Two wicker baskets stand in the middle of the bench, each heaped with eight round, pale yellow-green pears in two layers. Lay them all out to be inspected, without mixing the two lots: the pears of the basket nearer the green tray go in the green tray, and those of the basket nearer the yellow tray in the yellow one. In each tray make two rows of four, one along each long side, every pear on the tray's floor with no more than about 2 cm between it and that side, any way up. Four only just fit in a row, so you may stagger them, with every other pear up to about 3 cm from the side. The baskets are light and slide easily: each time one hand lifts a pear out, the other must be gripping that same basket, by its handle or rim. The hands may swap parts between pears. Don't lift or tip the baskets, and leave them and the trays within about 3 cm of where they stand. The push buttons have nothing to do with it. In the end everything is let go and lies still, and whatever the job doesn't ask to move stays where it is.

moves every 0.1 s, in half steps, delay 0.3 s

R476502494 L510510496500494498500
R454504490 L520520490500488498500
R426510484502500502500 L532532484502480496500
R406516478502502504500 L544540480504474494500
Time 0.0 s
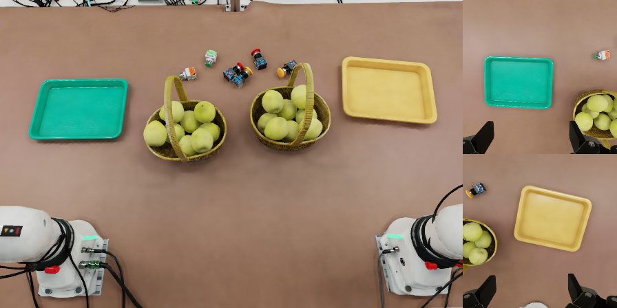C570 R622615393503600492599498511088e630567283 L383614394497600500600503505089e371567278

R400520474504504506500 L548540474504472492500
R398522468504506510500 L550538466504470492500
R400520464506506510500 L548536460504468492500
R402520460506508510500 L548536458506466490500
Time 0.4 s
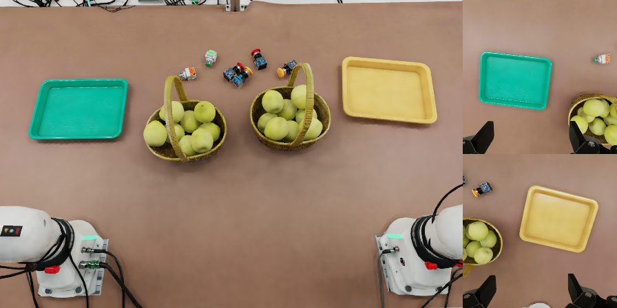C570 R614616393503600493599498512088e629567283 L386619394498600500599502514089e372567277

R426512462506506508500 L538526464506474492500
R426512462506506508500 L536526464506474492500
R420514462506506510500 L536526464504470492500
R410516462506508510500 L542530464504466490500
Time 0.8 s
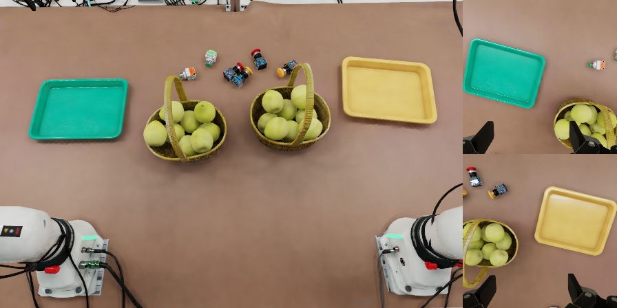C570 R599620390499600494599502512088e628567281 L392626391501600500596499528089e372566274

R426514464506506508500 L534524468504474492500
R424514464506506508500 L534526468504474492500
R420514464506506510500 L534526468504472492500
R410516462506508510500 L538528466504468490500
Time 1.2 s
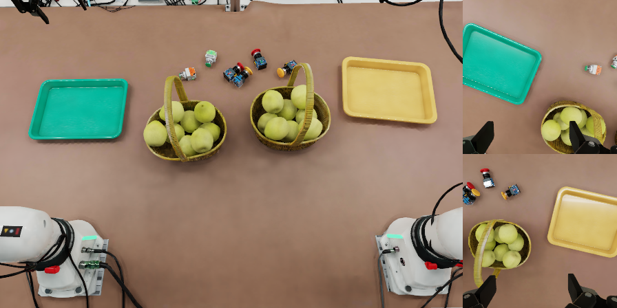C570 R590622388496600496599505511088e627566278 L396630389504600501592496540089e372566271

R428512466504506508500 L532520470504474492500
R426512466504506508500 L532520468502472492500
R422512466504506510500 L532522468502470492500
R412514466504508510500 L536526468502466490500
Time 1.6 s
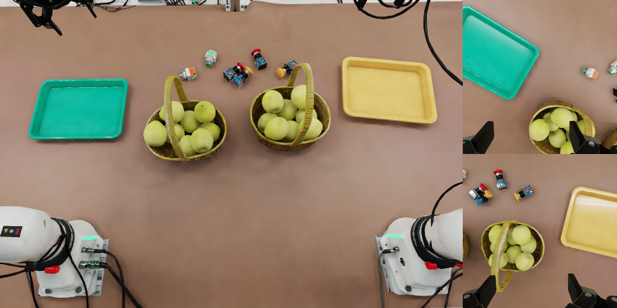C570 R578624385493600498599508511088e626566276 L401636387507600502585494552089e373566268

R430510468504506508500 L530520472504474492500
R426510468504506508500 L528520472504474492500
R420512468504506508500 L530520472502470492500
R410514468504508510500 L532522470502466490500
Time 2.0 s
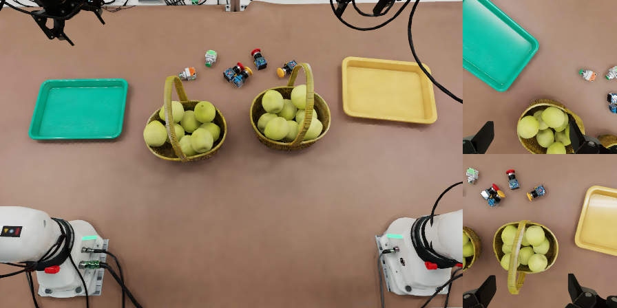C570 R565627382489599500599511510088e625566275 L406641384510599502576491564089e373566266

R426512472502506508500 L526516472502474492500
R424512472502506508500 L526520472502474492500
R418514476502506510500 L528522472502470490500
R406516476502506510500 L532528470502466490500
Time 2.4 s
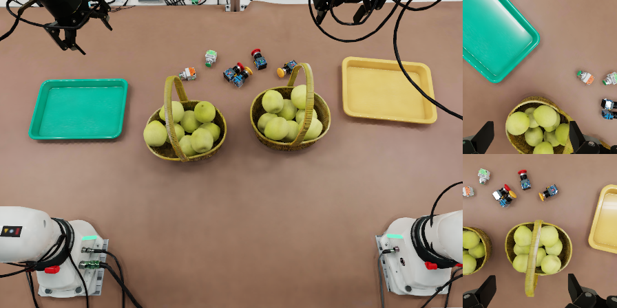C570 R554629379487599502599513510088e624566274 L409646382513599503567489574089e373566264

R422516480500506508500 L526520472502474492500
R418518480500506508467 L526524472500474492500
R414518482500506508467 L528526472500470490500
R404518480500506510469 L532532472500466490500
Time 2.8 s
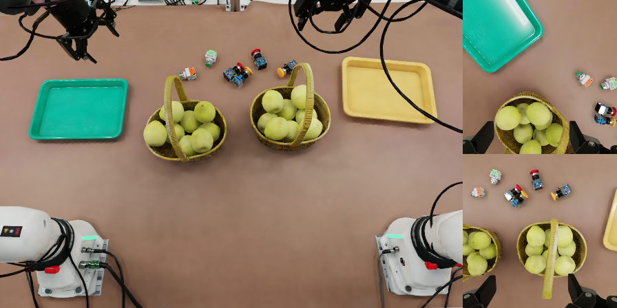C570 R545631376484599504598515509088e623566274 L413650381516599504557488581089e374566263

R420514484500504508485 L524524474500474492500
R418512484500504508500 L526528472500474492500
R414510486502506508500 L528532472500470492500
R402510486502506508500 L532540470500466490500
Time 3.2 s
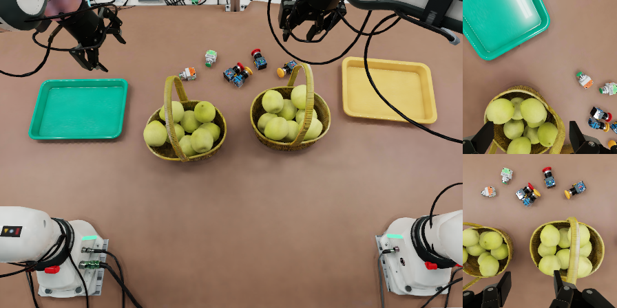C570 R532634373481598505598519508056e621567276 L417657379519598504544488589089e374566262

R418506488502504506500 L528530472500474492500
R418508490502504504500 L528534472500474492500
R416510494504504504500 L530538474498470490500
R406512492504506506500 L534548474498466490500
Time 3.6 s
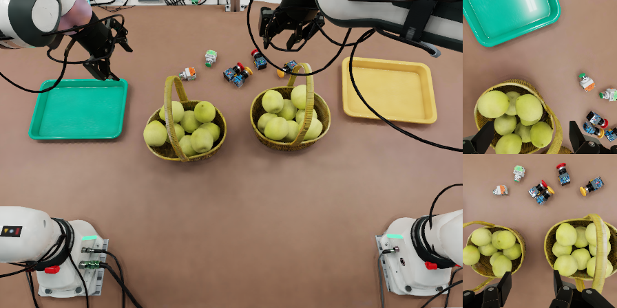C570 R520636370477597506597523508056e619568279 L421664376522597505531488594089e375566262

R420510494504504504500 L528538476498474492500
R418512492504504504500 L532546476498474492500
R414512492504504506500 L536552480496472490500
R404514490504506506500 L542564480496468488500
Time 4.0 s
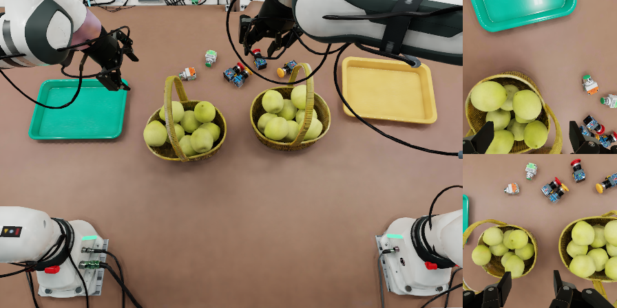C570 R511638368475596507597525507056e616569282 L425670374524597506519489597089e376566262

R422510492504506506500 L536554484496474490500
R418512490504504506500 L536558484494476492500
R414512490504504508500 L536560486494474492500
R406514486506506508500 L540566486494472490500
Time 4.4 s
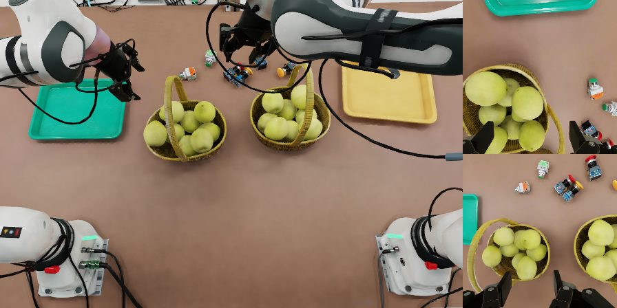C570 R498642365472596508596528507056e612571286 L429679370527596508504490599089e377566263

R420512488504506506500 L534554488496478490500
R418514486504504508500 L530548488496482492500
R414516486504504510500 L526540492496484494500
R406518484506506512500 L526538492496482494500
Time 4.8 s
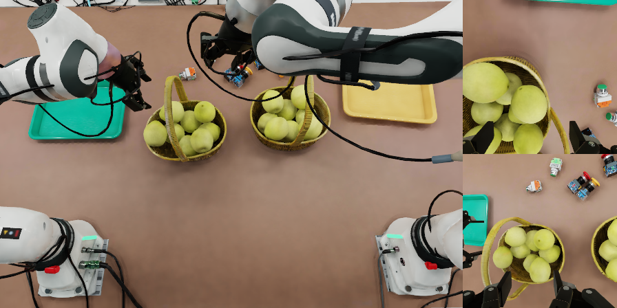C570 R488644362469594510595531507056e609573289 L433686369529595509494493600089e377566266

R422514486504506508500 L524528494498486494500
R424516484504504508500 L518518494498490496500
R428512486504504508500 L514508496500494498500
R432510488504504510500 L510502498
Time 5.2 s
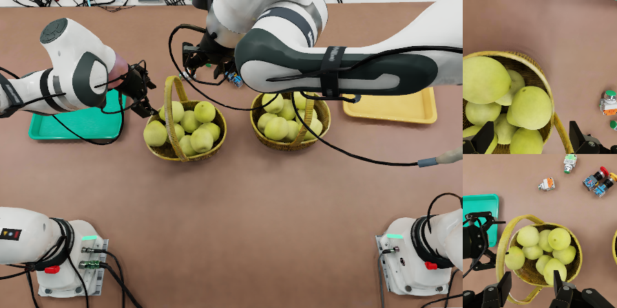C570 R476648359465593513593535507056e604576293 L436694367532594509485496599089e378566272

R438510490504506508500 L510498498
R448508494504506508500 L510498498
R456506496504506506500 L508498498
R464504498504504506500 L504500498
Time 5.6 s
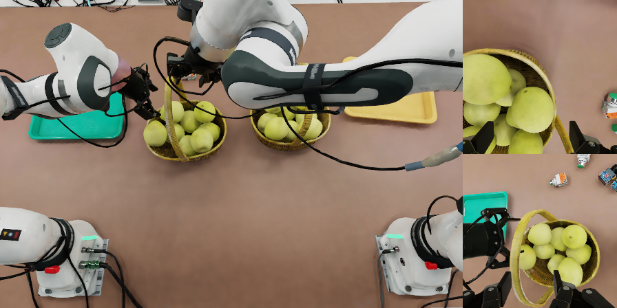C570 R468651356462591514592538507056e601578295 L437696367532594509483496599089e379567274

R468502500504504504500
R472500500504504504500
R472500502502504504500
R472500500502504504500
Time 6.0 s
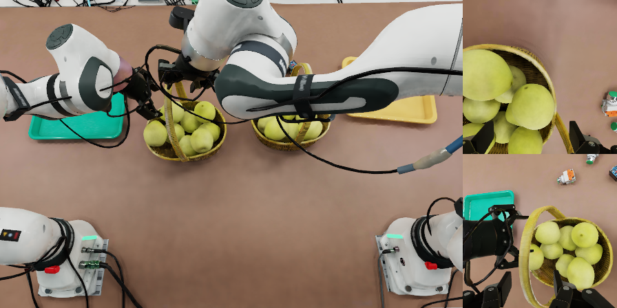C570 R462653354459590515591541506056e598580296 L438696367532594510482496598089e379567273

R472500502502504504500
R478498504502504502500
R482496504
R486494506
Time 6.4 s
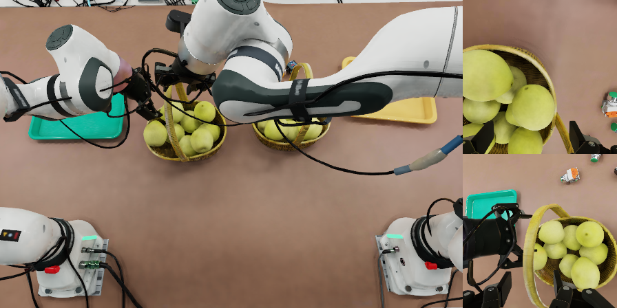C570 R459654353457589516591542507056e597581296 L438696367532594510482496598089e379567273

R488494506504504502500
R488494506
R488494504
R490496502
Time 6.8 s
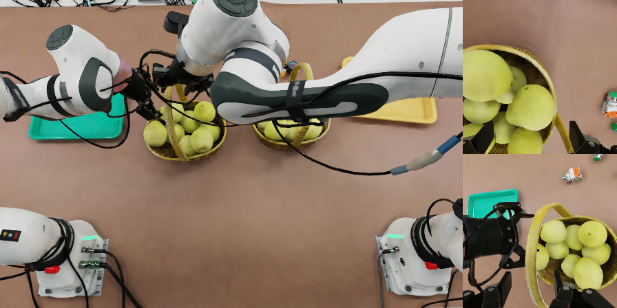C570 R458655352457589516590542507056e596581297 L438696367532594510482496598089e379567273

R492498502
R496498504
hold
hold
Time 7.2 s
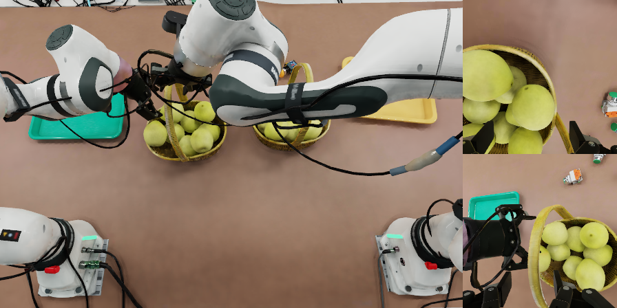C570 R457654353457589517590543506056e595581296 L438696367532594510482496598089e379567273

hold
hold
hold
R492520500
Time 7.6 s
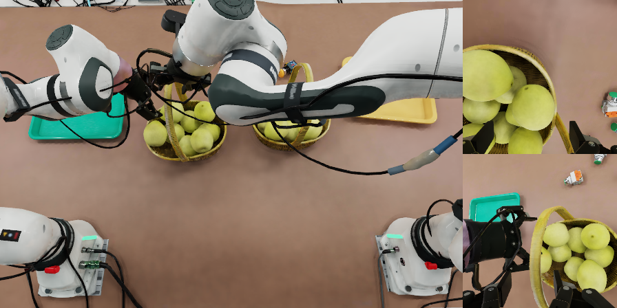C570 R457654353457588518590543506056e595582297 L438696367532594510482496598089e379567273

R484538502
R484538502
R480544506
R480540508498502500500
R480536510
R482526508
